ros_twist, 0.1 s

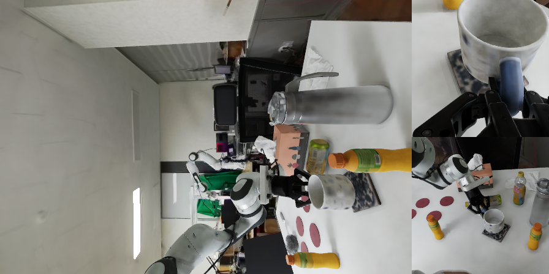R 531 -98 69, -57 -51 -65, -67 74 1, 21. Camera 102 -614 386, 81 58 7, 5 6 -100

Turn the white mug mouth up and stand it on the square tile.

twist: {linear: {x: -0.001, y: -0.002, z: -0.032}, angular: {x: 0.03, y: 0.02, z: 0.00}}
gripper: {position: 0.000}
